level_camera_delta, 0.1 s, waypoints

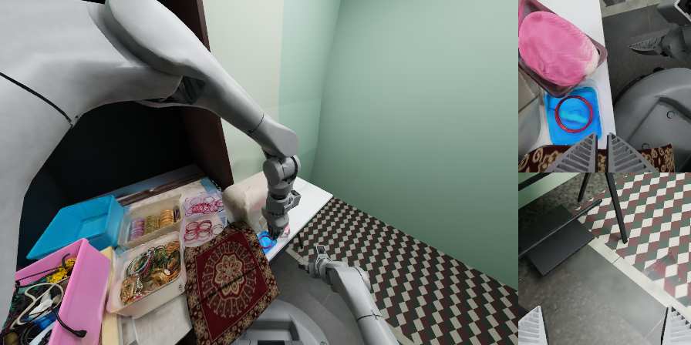R 267 850 377, 3 88 48, 100 -2 -1, 119. L 49 538 350, -3 100 5, 56 6 -82, 9. Base. Camera 651, -1 55 84, 100 2 0

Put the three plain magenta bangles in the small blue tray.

done
